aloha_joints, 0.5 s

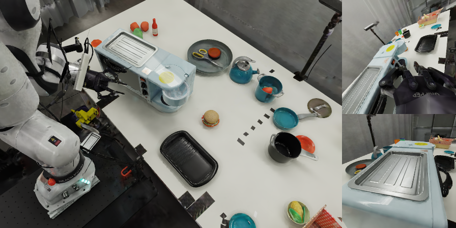R joints 20 6 38 -157 -72 103 14, 331 120 198, 64 -67 -37, -76 -47 -46, 34. Camera 78 -449 971, 35 38 -86, 74 -68 0
[0.349, 0.097, 0.658, -2.741, -1.254, 1.797, 0.240, 0.39]

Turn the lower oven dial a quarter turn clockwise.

[0.427, 0.441, 0.525, -2.848, -1.896, 1.553, 0.245, 0.38]
